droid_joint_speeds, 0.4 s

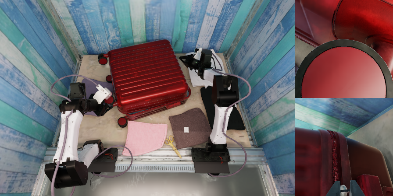R joints 1 128 86 20 -41 52, 591 -185 140, 69 66 -29, 9 -47 -88, 8. L joints 7 55 52 -60 31 45, 226 245 195, 46 -46 -76, -71 -70 0, 55. Camera -170 18 947, 50 2 -87, 0 -100 -2

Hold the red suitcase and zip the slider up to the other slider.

[-0.01, -0.13, -0.24, 0.15, 0.11, 0.06, 1.00, 0.12, 0.14, 0.08, 0.00, 0.07, 0.16, 0.70]
